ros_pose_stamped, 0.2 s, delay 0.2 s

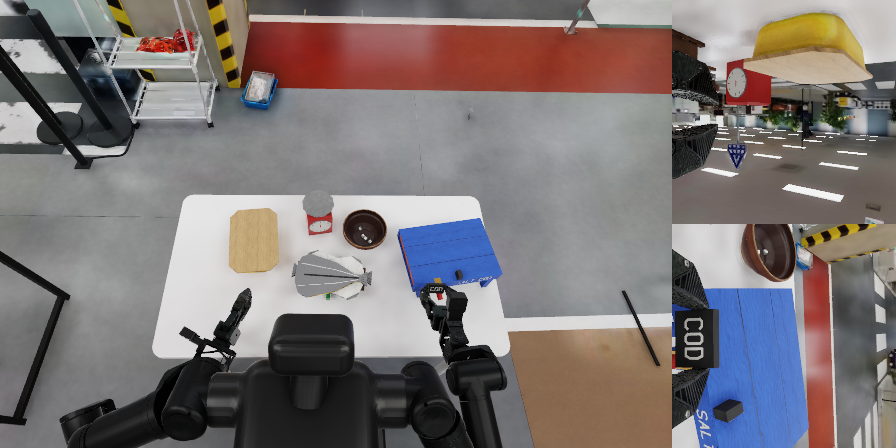R 366 -374 179, 86 -3 -51, -3 -100 0, 52. L 355 218 145, 93 -37 0, 0 0 100, 20. Camera -88 -32 1374, 49 -2 -87, 0 -100 2
right_pose: {position: {x: 0.3660, y: -0.3744, z: 0.1785}, orientation: {x: 0.868, y: -0.013, z: 0.496, w: 0.009}}
right_gripper: {position: 0.0516}
left_pose: {position: {x: 0.3551, y: 0.2176, z: 0.1448}, orientation: {x: 0.585, y: 0.396, z: 0.395, w: 0.587}}
left_gripper: {position: 0.0199}

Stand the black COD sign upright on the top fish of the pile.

right_pose: {position: {x: 0.3767, y: -0.3219, z: 0.1745}, orientation: {x: 0.867, y: -0.012, z: 0.498, w: 0.005}}
right_gripper: {position: 0.0359}
left_pose: {position: {x: 0.3551, y: 0.2176, z: 0.1449}, orientation: {x: 0.586, y: 0.395, z: 0.396, w: 0.586}}
left_gripper: {position: 0.0206}
